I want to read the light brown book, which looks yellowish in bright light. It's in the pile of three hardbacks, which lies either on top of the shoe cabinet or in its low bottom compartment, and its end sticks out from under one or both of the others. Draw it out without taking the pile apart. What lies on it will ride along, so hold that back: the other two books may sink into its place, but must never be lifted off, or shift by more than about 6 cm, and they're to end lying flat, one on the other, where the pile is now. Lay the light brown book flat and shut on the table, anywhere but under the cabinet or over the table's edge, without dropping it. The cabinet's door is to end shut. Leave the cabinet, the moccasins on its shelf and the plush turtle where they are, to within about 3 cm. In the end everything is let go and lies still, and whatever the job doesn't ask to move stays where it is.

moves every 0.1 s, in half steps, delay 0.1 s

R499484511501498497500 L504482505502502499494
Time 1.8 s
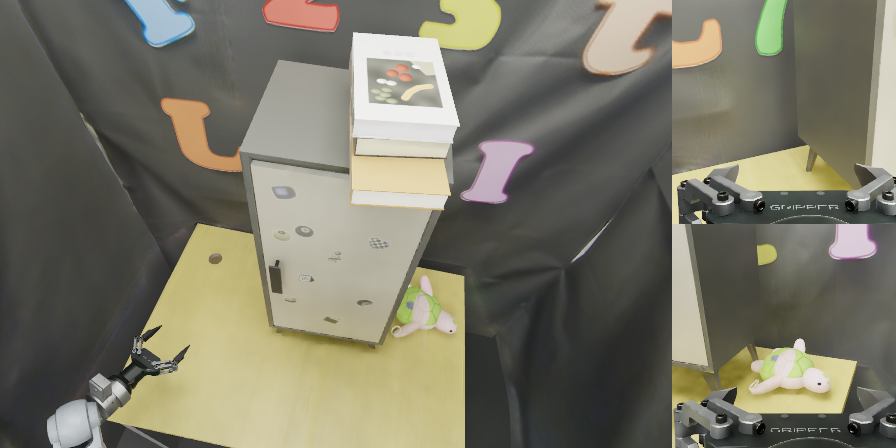C552 R632780288482527595598503518102e582790167 L408775360549526583586504448102e397792221

R499470523504496492500 L510466511504504499494
R497432547510492484494e559474500 L521426525509508495480
R494406565512490479494e583466504 L530398532511510494483e449466544
R488398571510486473491 L536380534513512494472e438452550
R484390575513486475494 L538382532511512496480
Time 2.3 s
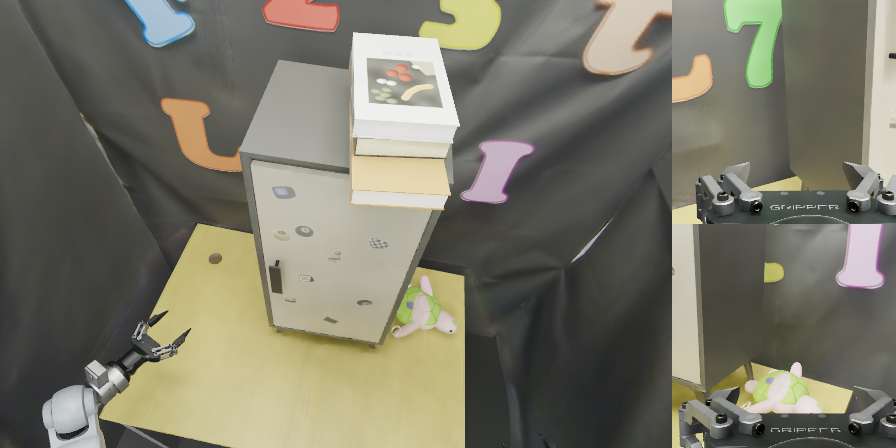C552 R632765298480523595597490523097e593786169 L414757365555519581582504443081e391788228

R479382572513488475492 L538380532511512494470
R476380569513488475494e597452538 L541376529509512495479e446442560
R468378563514488472492e595438534 L542376524509512495470e443428550
R465384560512490473494 L544380519507512496479
R459380554512490473492 L545382517504510494470
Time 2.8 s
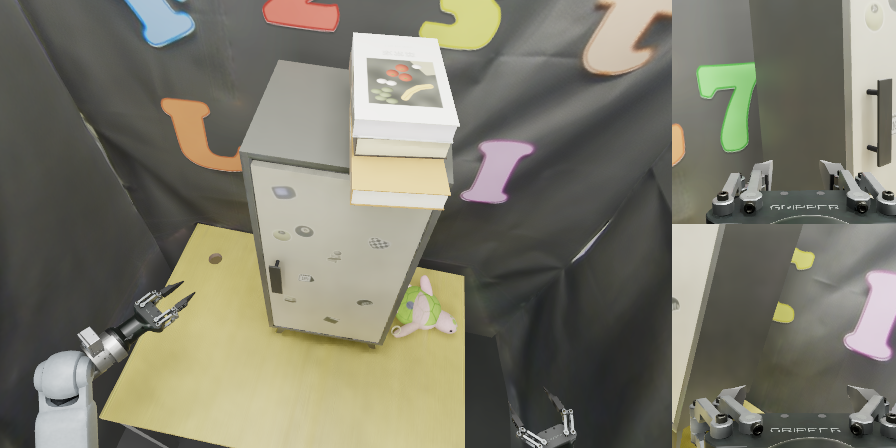C552 R626733317474517595588464530085e618774181 L426722372566508575575505434034e377771245

R454378551512490473494 L549378514505510496479e454406540
R450378546512492473492e575410543 L552384510505510496475
R447380543510492473495e568400541 L553384508505508496484
R442386540510494472500 L556384505503508497493e471390533
R440384536512496471500 L559382502501510497500e476382529
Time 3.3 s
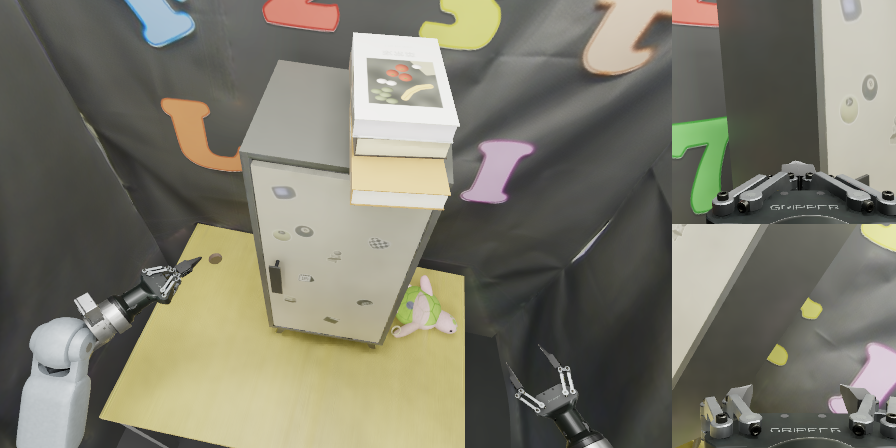C552 R613703329472514595574441531076e636753193 L441690374573501568568505427000e368748256

R432382531512494471500 L559386500501508497500
R431382527512496471500 L558386498501506497500
R428384524512498471500 L565388492501506497500
R423386521512498471500 L568388490501506497500
R417388517512498471500 L572392487500506500500
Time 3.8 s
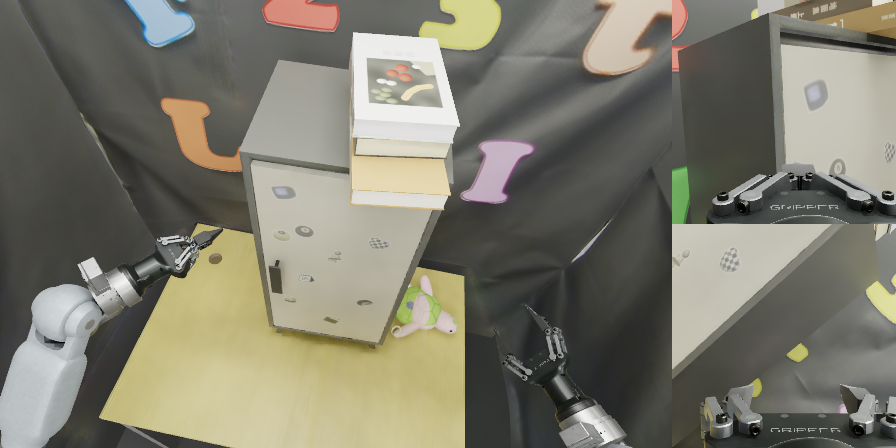C552 R595674336472512595555421526076e644726206 L459661372578499562562503422000e367719263

R414390513512500471500 L573392485500504500500
R411392510513502470500 L575394480499504498500
R408394509515502468500 L579398476
R405398506515504468500 L582402475498504501500e543388496
R403400504515504468500 L586404472e551384488
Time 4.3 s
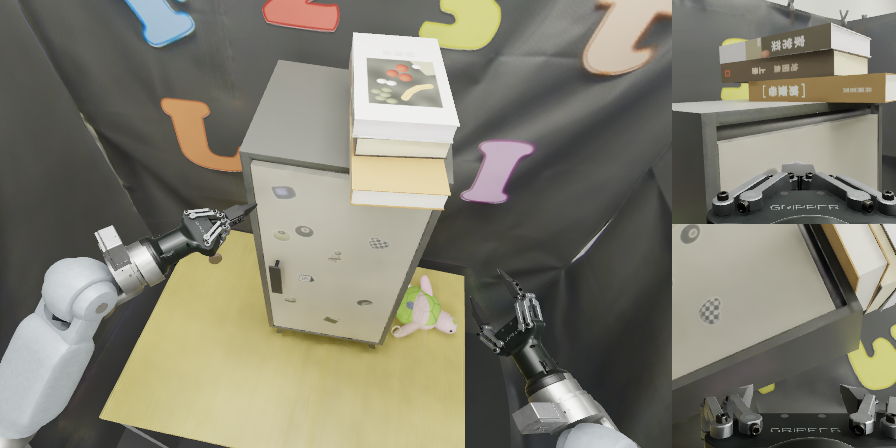C552 R572648339476509597532407516076e640696215 L480634365581499558558501419000e375692266

R398402502517506467500 L584406473500500500500
R397406500517508467500e427380503 L587412470498500501500
R403418498517506469500e425392489 L584424468
R417426498516506472500 L575432471500502500500e561420474
R445452499510506480500 L549456484e548438467
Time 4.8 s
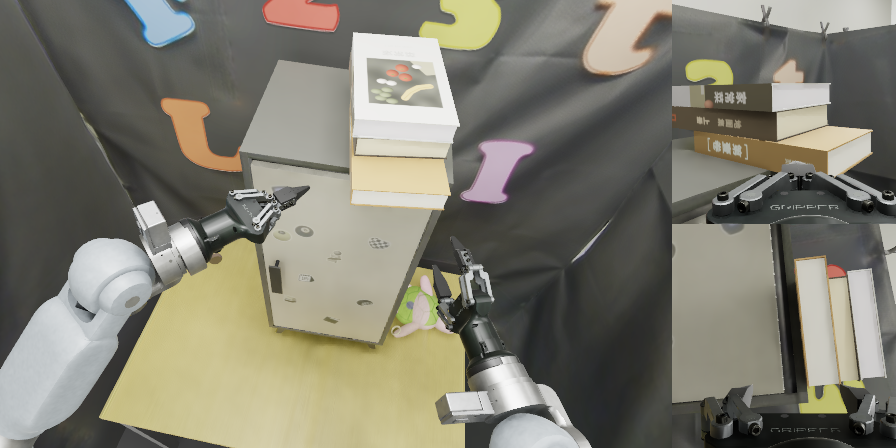C552 R548627339483501599505400502076e626671218 L503614357583500556556500417000e388670264

R463468497506504487500 L525470492
R487484500e477478482 L506486500
R497492499e487488481 L504496499
R504496499 L500498500
hold
